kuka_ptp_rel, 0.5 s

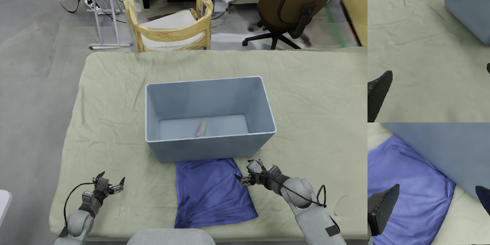R joints -86 30 41 117 30 -37 -34, 421 -264 254, 52 42 -75, 70 -71 9, 89. L joints 95 -48 -34 -107 -33 13 8, 427 329 156, 80 -21 -56, -27 -96 -2, 100. Camera 66 -30 1352, 47 2 -88, 0 -100 -2

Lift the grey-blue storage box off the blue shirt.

R: PTP_REL {A1 51.37, A2 -13.79, A3 -39.70, A4 -3.71, A5 0.22, A6 -4.44, A7 -18.51}
R: GRIP(79.4)
